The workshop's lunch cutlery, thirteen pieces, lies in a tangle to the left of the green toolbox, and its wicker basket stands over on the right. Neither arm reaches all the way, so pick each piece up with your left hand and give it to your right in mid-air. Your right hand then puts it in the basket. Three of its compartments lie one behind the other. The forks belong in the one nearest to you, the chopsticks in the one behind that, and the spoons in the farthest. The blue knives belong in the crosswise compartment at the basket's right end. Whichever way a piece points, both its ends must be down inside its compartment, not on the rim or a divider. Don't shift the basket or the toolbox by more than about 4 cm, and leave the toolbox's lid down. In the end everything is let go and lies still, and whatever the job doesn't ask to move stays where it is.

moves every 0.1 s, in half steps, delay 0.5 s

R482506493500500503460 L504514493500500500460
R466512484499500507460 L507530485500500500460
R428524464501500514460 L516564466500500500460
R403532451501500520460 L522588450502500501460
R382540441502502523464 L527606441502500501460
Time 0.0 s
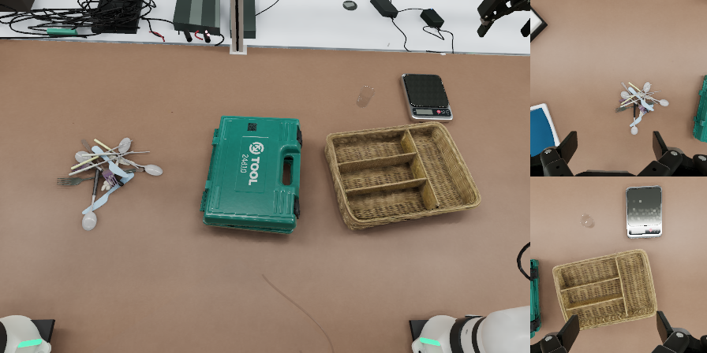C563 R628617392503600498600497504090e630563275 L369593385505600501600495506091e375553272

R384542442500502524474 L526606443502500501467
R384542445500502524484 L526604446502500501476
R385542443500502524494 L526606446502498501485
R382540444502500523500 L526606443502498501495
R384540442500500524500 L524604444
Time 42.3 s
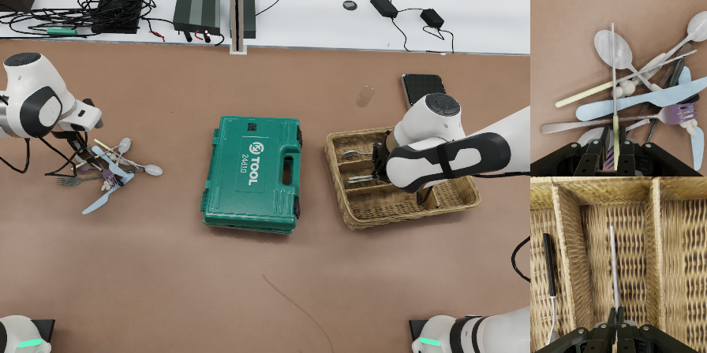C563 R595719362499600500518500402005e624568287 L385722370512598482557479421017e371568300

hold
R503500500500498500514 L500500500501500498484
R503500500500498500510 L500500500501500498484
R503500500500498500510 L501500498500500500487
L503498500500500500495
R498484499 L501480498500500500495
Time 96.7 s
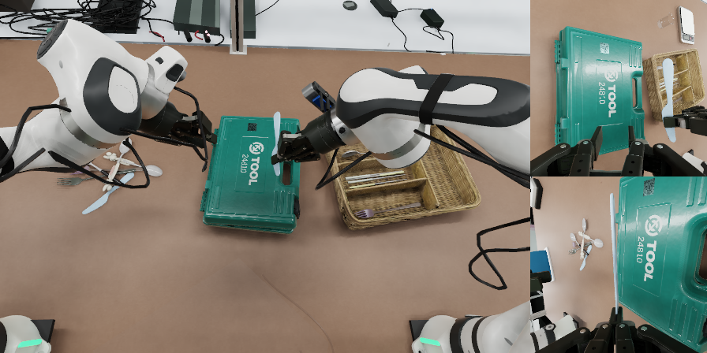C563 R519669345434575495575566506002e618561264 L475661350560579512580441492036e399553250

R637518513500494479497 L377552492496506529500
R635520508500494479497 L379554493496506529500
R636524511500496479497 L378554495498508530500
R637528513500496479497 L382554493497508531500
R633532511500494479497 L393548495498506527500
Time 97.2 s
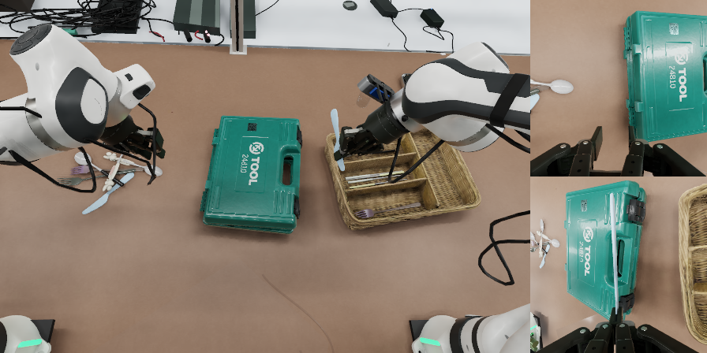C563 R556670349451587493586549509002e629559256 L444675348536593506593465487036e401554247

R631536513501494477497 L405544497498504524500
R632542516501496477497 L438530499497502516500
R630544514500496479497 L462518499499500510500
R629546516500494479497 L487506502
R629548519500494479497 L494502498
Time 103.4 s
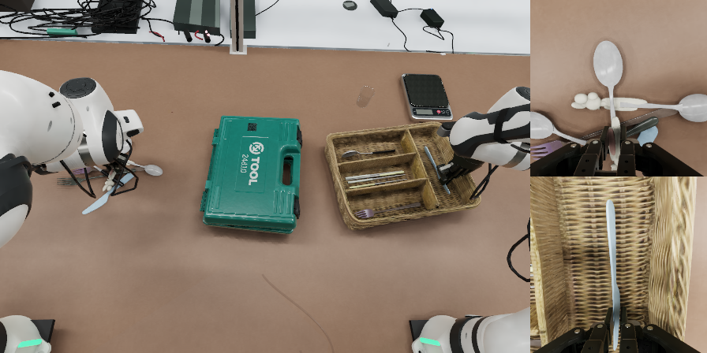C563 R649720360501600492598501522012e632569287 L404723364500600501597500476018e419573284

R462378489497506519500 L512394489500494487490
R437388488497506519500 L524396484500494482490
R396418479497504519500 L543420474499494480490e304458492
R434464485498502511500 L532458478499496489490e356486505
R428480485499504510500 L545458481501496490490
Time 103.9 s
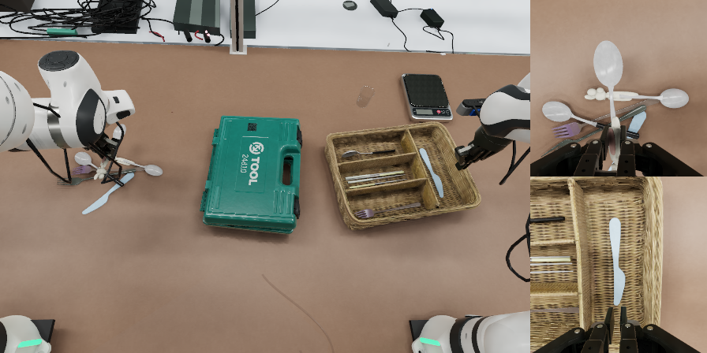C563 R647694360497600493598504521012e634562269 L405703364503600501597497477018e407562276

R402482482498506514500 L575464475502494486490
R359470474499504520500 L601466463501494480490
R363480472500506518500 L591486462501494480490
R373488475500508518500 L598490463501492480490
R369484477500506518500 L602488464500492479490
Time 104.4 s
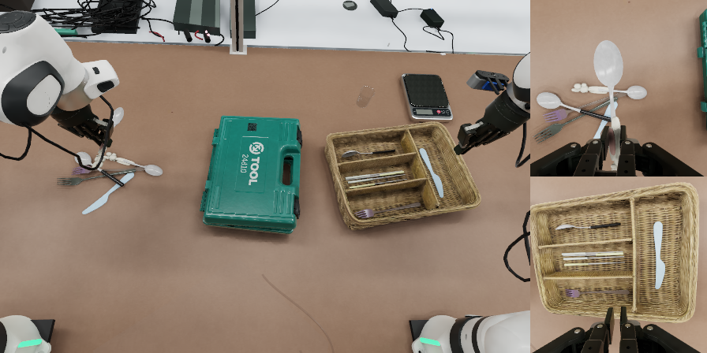C563 R630673357482598492597519517012e635559253 L413683361518598502597483481018e371552271

R365482476500506518500 L599488464501494480490
R366482477500506518500 L601488463501494480490
R369484477499506520500 L601490463500492479490e503506521
R368482479499506520500 L601490466500492479490e506508526
R368484479500506518500 L598490466501494477490
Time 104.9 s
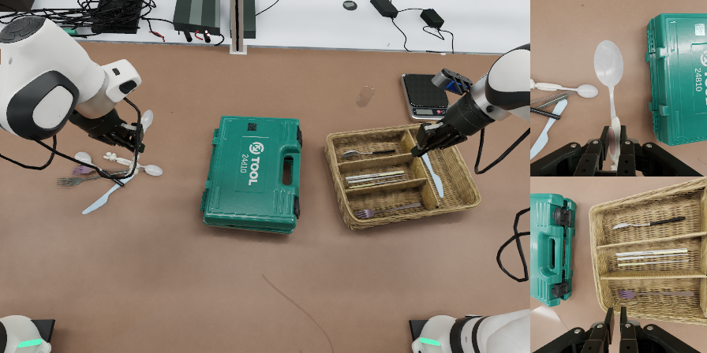C563 R596667351465593493593536513012e635559247 L438676353534594505593467486018e364553270

R366486477500506518500 L598490466503494479490
R366486477500506518500 L601490466501494480490
R368484481499506520500 L601490466500494479490
R367482483499506520500 L600490470500494479490
R378484485498504517500 L589494471500494482490
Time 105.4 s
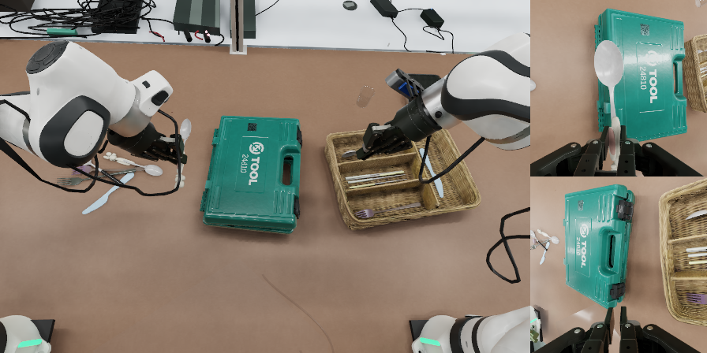C563 R557661344447585494584553508012e632559247 L467672343553585509585448491018e368554275

R394488485500504513500 L578496474500494484490
R430490492499504510500 L553496485499496489490
R456494496501502508500 L533500489498498493490
R486498501 L510504498
R496500502 L504502498
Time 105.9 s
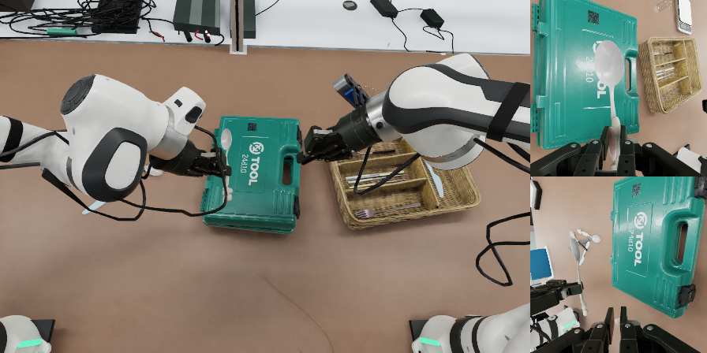C563 R525657338434575496575566504012e627559251 L491668335566574514575435494018e374556282

hold
hold
L500504497
L500504497
L500504497
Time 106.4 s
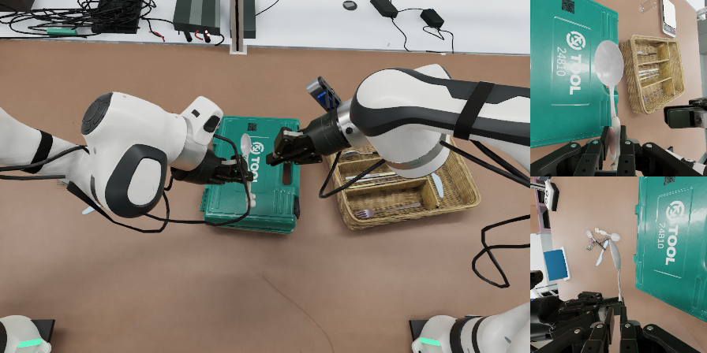C563 R512656337429570497570571502012e623560255 L501667331570569515571429496018e379559287

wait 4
R489508509501500498510
R480518517501502498510
R461538524503502500508
R451548524
R452544516
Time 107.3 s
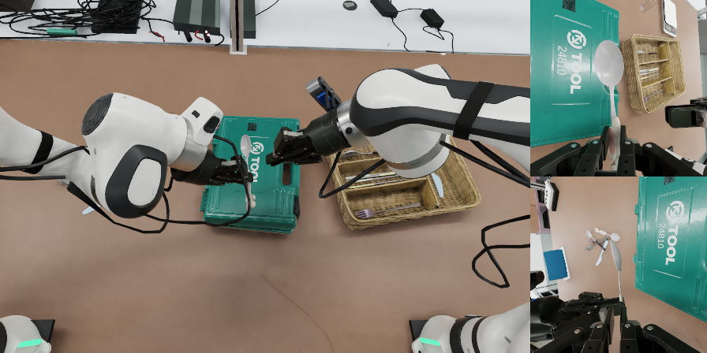C563 R512656337429570497570571503012e622560256 L501668331570570515571429496018e379559287

R461534509
R477518502
R486512498
R493504502
hold
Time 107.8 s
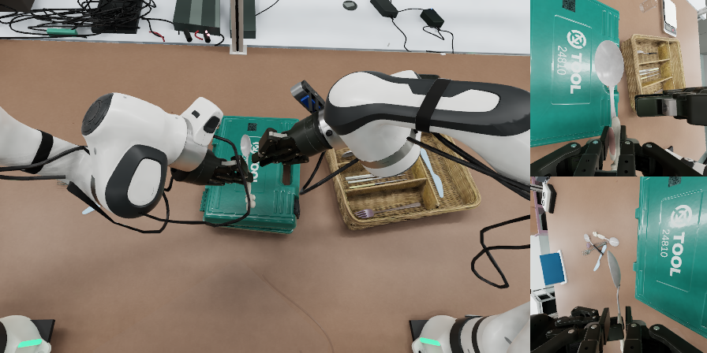C563 R504664341429571499571571503023e616561263 L501668331570570515571429496018e379559287

hold
hold
hold
R500500500500502500477
R500500500500502500477
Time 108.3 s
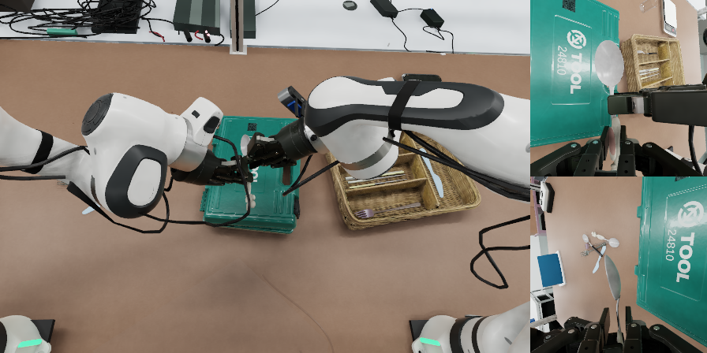C563 R499668341429571499571571503023e611563268 L501668331570570515571429496018e379559287

R498500499500500500480
R500500500500500500490
hold
hold
hold
hold
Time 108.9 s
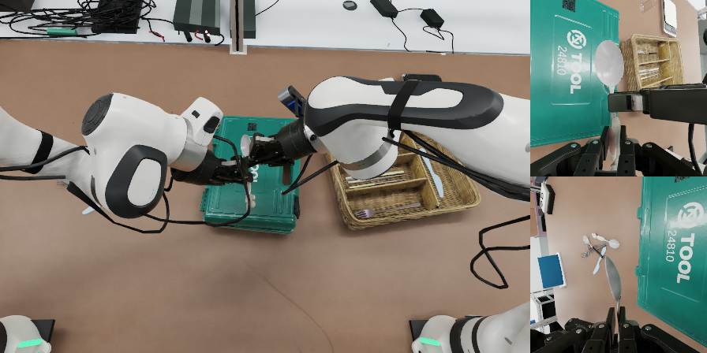C563 R499668342429571499571571503006e611563268 L501668331570570515571429496018e379559287

L500498500500500500521
L502498501500500500521
L489486498500500500520
L474474493500500500512
R518502507 L446464496497496503500
R518502507 L444474497496494505500
R529500509 L442474497495492506500
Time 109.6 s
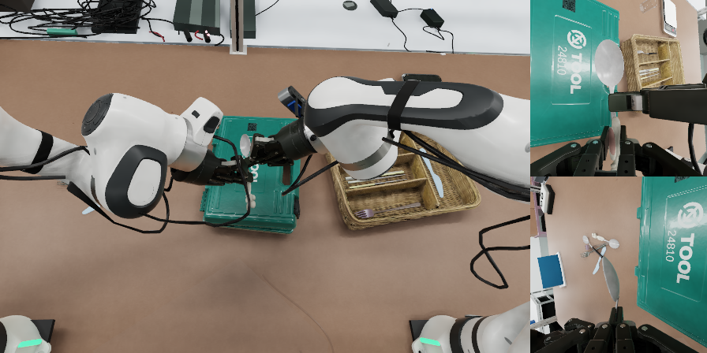C563 R499668342429570499570571503003e611563268 L501668331570569515571429496022e378559286

R517496502 L451478495495492506500
R557500520495514493496 L422508520487476515500
R594502538488528487496 L400540543479460524500
R625506547483540480496 L391560554475454529500
R621506543480546477496 L402558550474454527500
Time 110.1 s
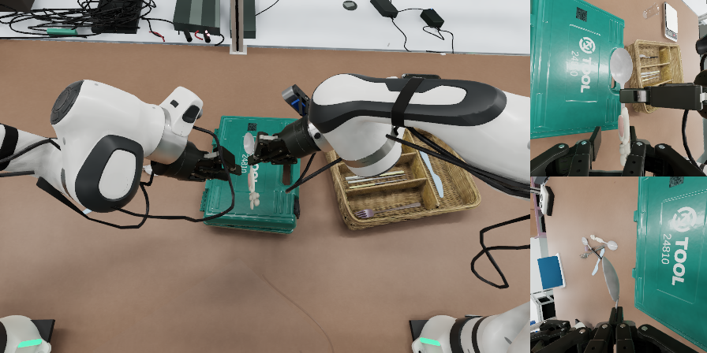C563 R502668343429570499570571502003e612563268 L492661331569570516571430500039e371555279

R615516544481548476496 L403560554475456526500
R617520545480546477496 L401562557477456527500
R620524548480546477496 L405562555475456526500
R620524548480548477496 L404562557475456526500
R612530544480548477496 L404560557475456526500
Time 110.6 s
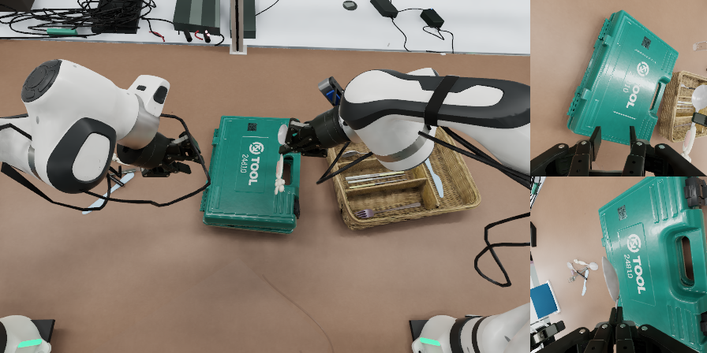C563 R523669352437577508575563478003e618561264 L469668340551584521577445534039e372551267

R614534545481546476496 L405562555473456525500
R613542547480546475496 L416556549475460523500
R611544548478548476496 L427548545480466520500e605556538
R609548549480548477496 L455530530487476512500e570544526
R607550547480546477496 L473520519491486508500
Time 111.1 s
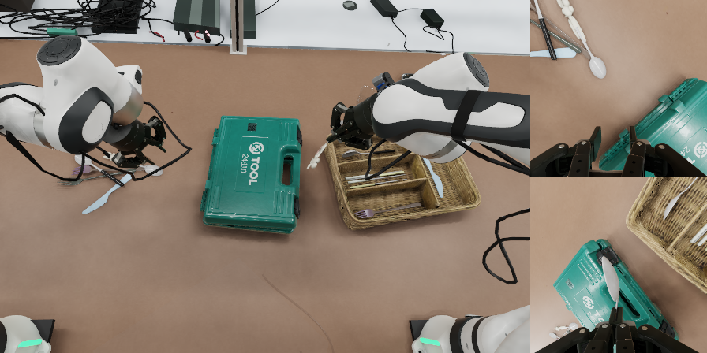C563 R557676366462591515563537432003e623561263 L440686356518597514560478577039e391555270

R591548541481542479496 L490508505495494503500
R581542538484536481496 L496502502
R553526527489524488496 L503502497
R534516516494516492496 L501502496
R509504505498506496496
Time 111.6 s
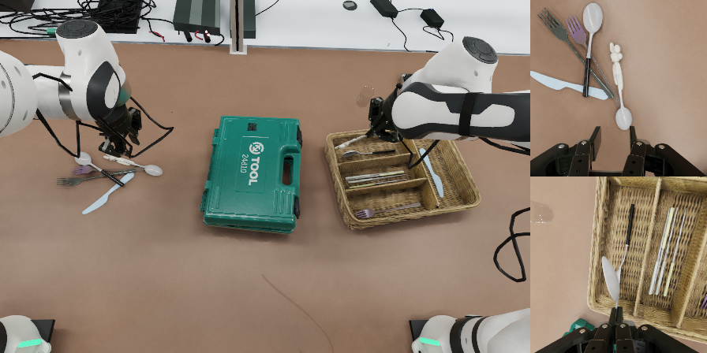C563 R584687377485599509534513407003e623563272 L423696365500600502539498592039e411564276

hold
hold
hold
hold
hold
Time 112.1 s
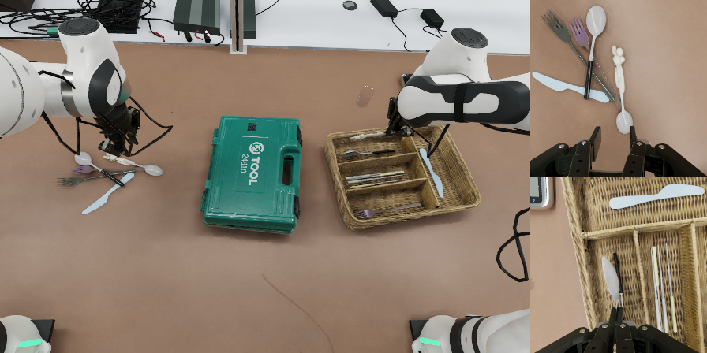C563 R601696384499600500511500401003e622567283 L422696365499600500538500593039e413565278

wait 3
R497512503499502502496 L485512508501500498496
R495526506 L469522515
R492550509 L440540527
R492562509 L429550534
R493562505 L433564535
R496554505 L444572531
R497542503 L470576519e529556546
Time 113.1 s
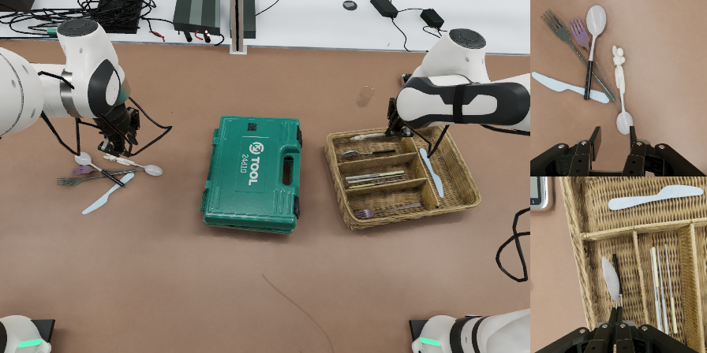C563 R600697384499600500510500401003e622567284 L421698366500600500537500593037e413566279

R497534503 L487576512500498500500e531556537
R499522504 L502554507
R499514504 L500534506
R499506502 L499508504
R499504502
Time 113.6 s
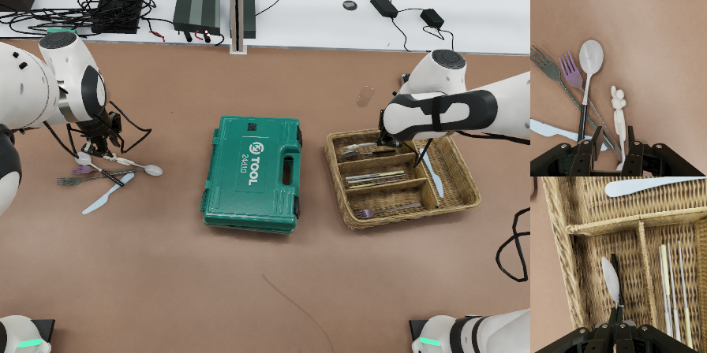C563 R599712385499600499510500400003e619572292 L403715373500600500537500593035e416575290

hold
hold
hold
hold
hold
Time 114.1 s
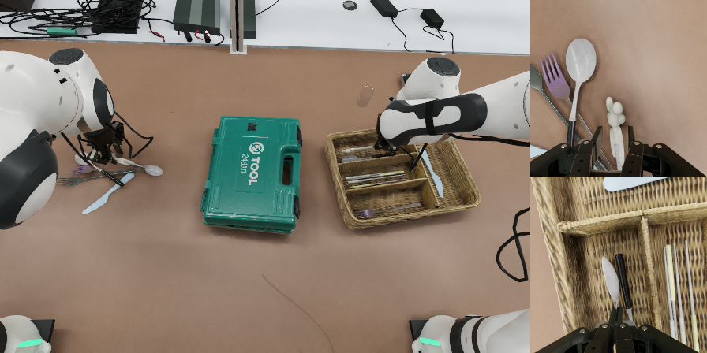C563 R599715385499600500510500400003e619574295 L403722373500600500536500593035e419582295

hold
hold
hold
hold
R500502500 L499504502
